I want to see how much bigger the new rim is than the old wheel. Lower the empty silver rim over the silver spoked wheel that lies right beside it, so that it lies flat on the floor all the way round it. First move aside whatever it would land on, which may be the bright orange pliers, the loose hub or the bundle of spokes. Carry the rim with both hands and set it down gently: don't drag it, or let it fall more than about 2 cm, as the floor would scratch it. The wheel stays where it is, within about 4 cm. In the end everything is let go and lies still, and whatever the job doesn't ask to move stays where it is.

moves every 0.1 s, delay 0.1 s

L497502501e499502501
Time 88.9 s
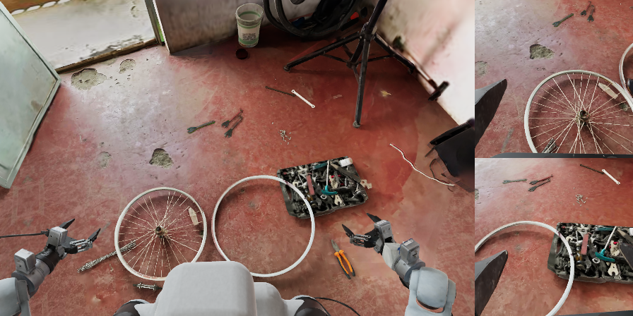C563 R598748318468557576592501538102e594719176 L368746314525556579595501469101e381720171

L490509503e498507504
L481519506501499501500e496514508
L473531509e495520512
L469544512500500502500e492525518
L468558514499501503500e490528523
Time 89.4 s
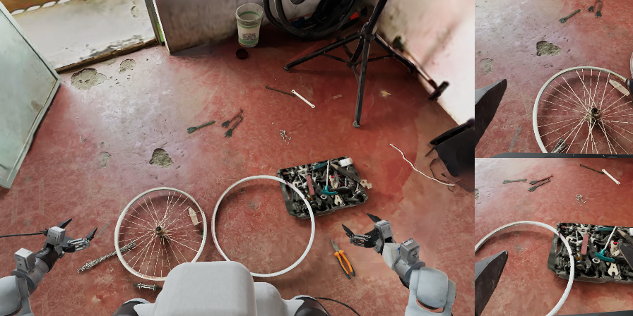C563 R598748318468557576592501538102e594719176 L359755316523556580595504469101e380726175

L471570514497502503500e490530527
L476583513494504504500e488531532
L482591513492507505500e487530537
L489597510489510506500e486528541
L493600505487513508500e486524543
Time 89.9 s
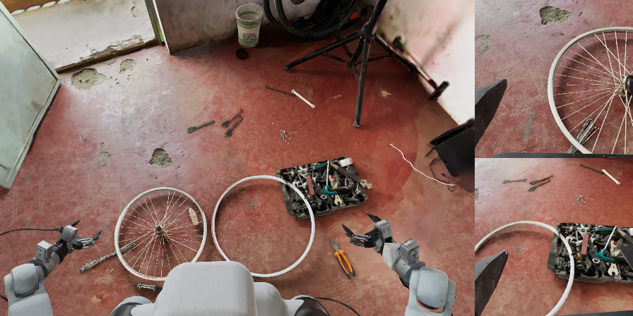C563 R598748318468557576592501538102e594719176 L347795323523566572591511460101e374740190

L496597499485516509500e486520544
L497593490483518510500e487516544
L493584483483518511500e488511543
L489574476482518511500e489507540
L484562471482518511500e489504538
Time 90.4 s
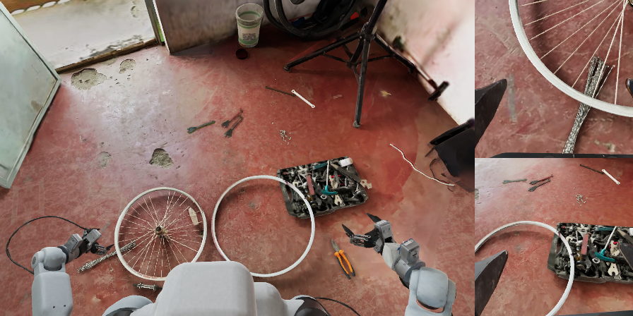C563 R598748318468557576592501538102e594719176 L344841318526587542571513431101e368749212

L479548470483517510500e490501534
L476537470485515509500e492499529
L476525473487512507500e493498524
L481516478490508505500e495498517
L487508487494504503500e497498510
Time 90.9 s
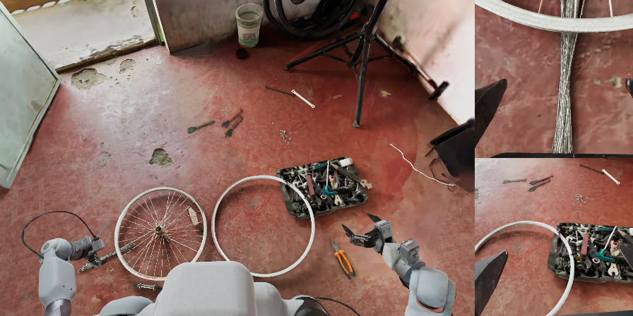C563 R598748318468557576592501538102e594719176 L333862304517598512548502412101e365749226

L495503494497502501500e499499504
L498500498
hold
hold
hold
L499505500500500501460
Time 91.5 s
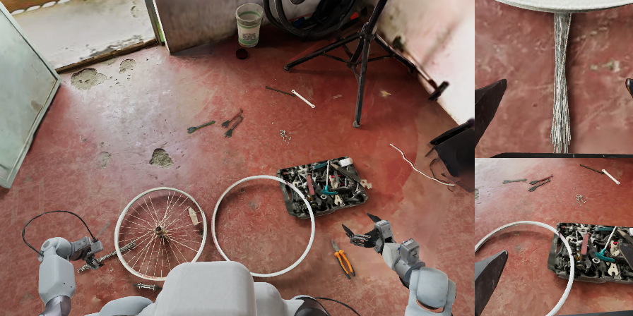C563 R598748318468557576592501538102e594719176 L331863302516598508546500411101e364749229

L499510500500501501460
L501513501500501500460
L501514501500500499469
L500515501501500499482
L499516500500500500491
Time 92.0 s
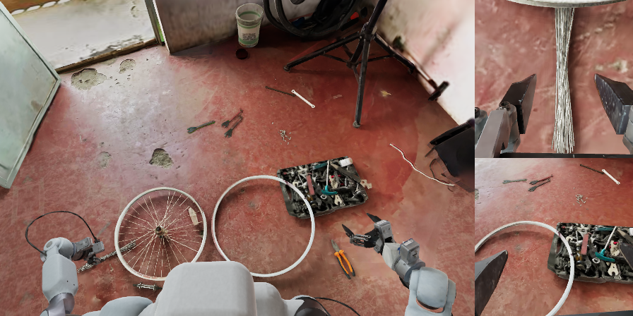C563 R598748318468557576592501538102e594719176 L331868302515599508544500410049e365751231

L500514499
L501511501
L501509500
L501508500
L501507501
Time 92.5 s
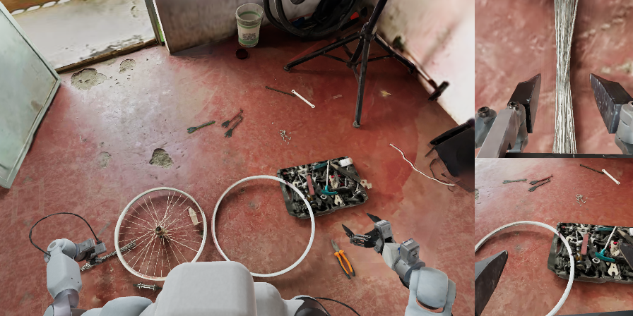C563 R598748318468557576592501538102e594719176 L330873302515599507544500410044e367753235

L501506501
L501506501
L501507500
L501506500
L501503500
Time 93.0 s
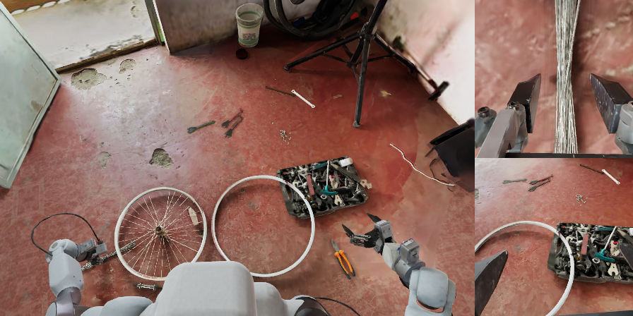C563 R598748318468557576592501538102e594719176 L330876302515599507544500410044e368755237

hold
hold
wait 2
L501501501501500500460
L501501501501500500460
L501500500500500500466
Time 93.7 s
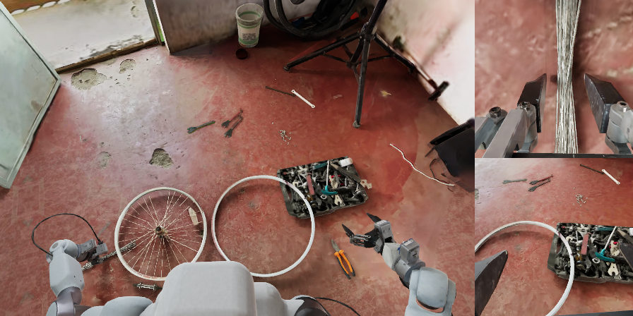C563 R598748318468557576592501538102e594719176 L330877302515599508544500410034e368755237

L501500500500500500485
L500500500500500500485
L500500499500500500485
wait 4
L500498500
L500496500
L497496500500492500490
L493496501500484500490
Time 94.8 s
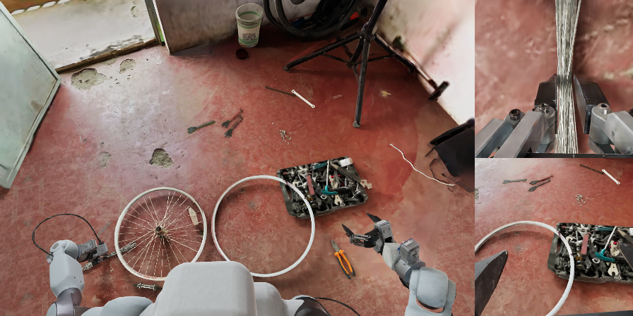C563 R598748318468557576592501538102e594719176 L331876302515599508546500411015e368755236

L493498500500481500490
L495499501500482499490
L495499501500482500490
L494498501501481500490
L495499501501482500490
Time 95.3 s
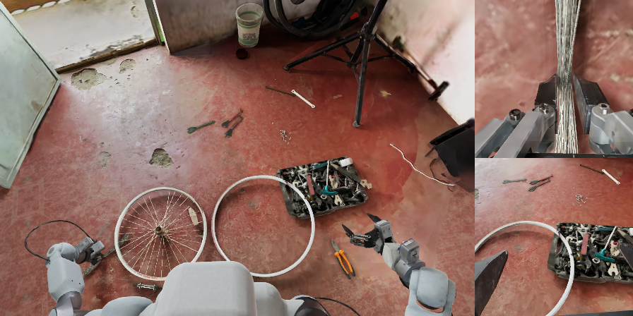C563 R598748318468557576592501538102e594719176 L327876302512599512573500431015e370756233

L494499502500482500490
L494498503501482500490
L494498503501481500490
L494499501500481500490
L495498502501482500490
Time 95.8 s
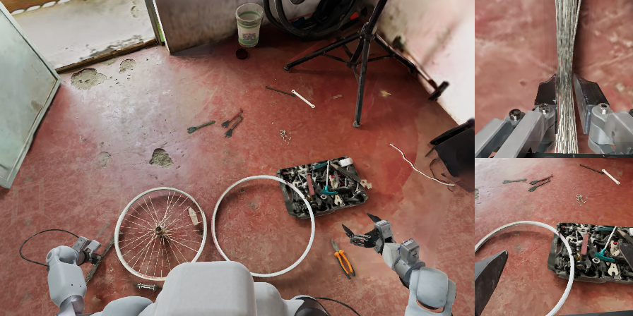C563 R598748318468557576592501538102e594719176 L324876301507599515591500459015e373759231

L494497502501482500490
L494498501501482500490
L494498503501482500490
L494498502500481500490
L494498503501481500490
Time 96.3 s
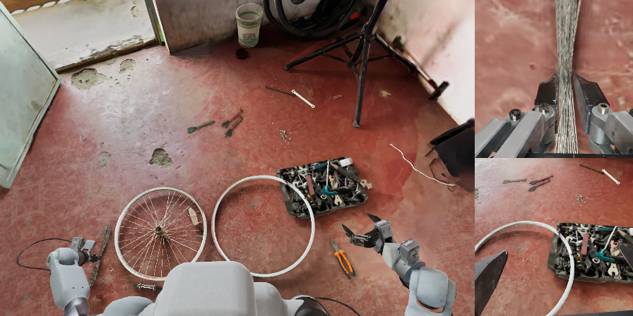C563 R598748318468557576592501538102e594719176 L322875301502599516600500492015e376762229

L494497505501482500490
L496501504501489500490
L498504506501497500490
L500504503501500500521
L500502501500500500521e504503503
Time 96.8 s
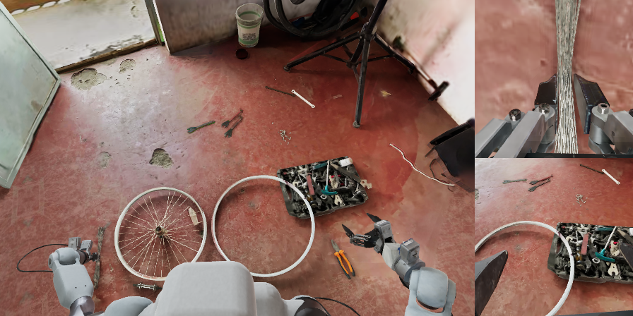C563 R598748318468557576592501538102e594719176 L320876302498599517599500511016e380765231

L499500501500500500518e504503502
L501500503501500500506
hold
hold
hold
